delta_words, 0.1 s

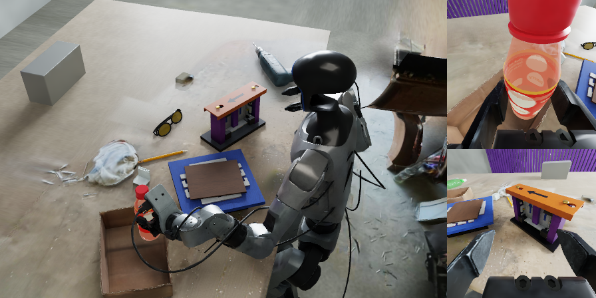R 204 884 1234, -96 26 -2, 0 7 100, 82. L -184 876 758, -70 36 62, 66 -2 75, 46. Camera 1047, 0 66 75, 100 0 0

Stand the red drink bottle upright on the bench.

L up 2 tipleft 1 close 16
